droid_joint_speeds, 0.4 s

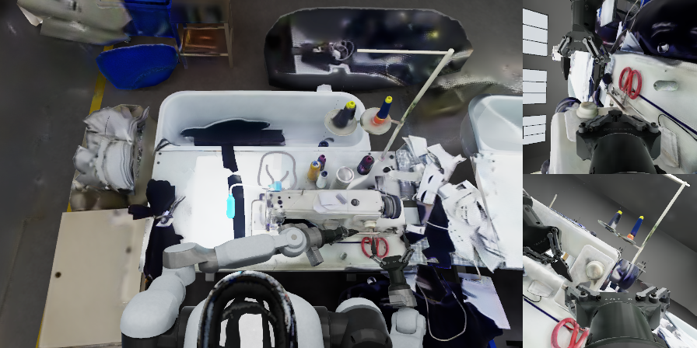R joints -111 73 56 90 -1 44 -12, 311 -449 150, 100 7 -2, 7 -86 51, 101. L joints 37 -85 51 -78 54 3 18, 332 -357 93, 22 -86 -46, -20 42 -88, 0. Camera 7 -23 1416, 39 1 -92, 0 -100 -1

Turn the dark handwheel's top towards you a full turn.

[0.25, -0.05, 0.15, -0.08, -2.31, -0.15, 1.36, 0.00, -0.03, 0.00, 0.05, 0.00, -0.05, 0.03, -0.02, 1.00]
